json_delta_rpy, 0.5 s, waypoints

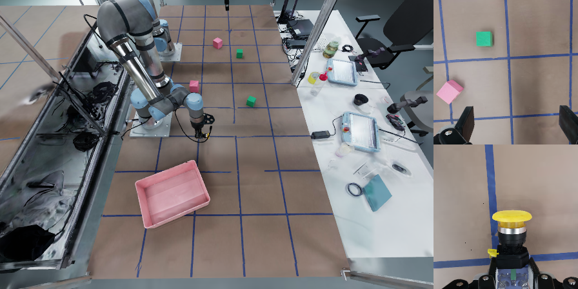R 322 -504 46, 0 0 -100, -5 -100 0, 34. L 499 247 406, 11 -2 -99, -3 -100 1, 87. Camera 429 -1117 1012, 0 49 -87, 100 0 0

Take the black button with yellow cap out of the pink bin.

{"right": {"position": {"x": -3.0, "y": 11.6, "z": -4.9}, "rotation": {"roll": 0.0, "pitch": 0.0, "yaw": 3.6}, "grip": 0.00}}
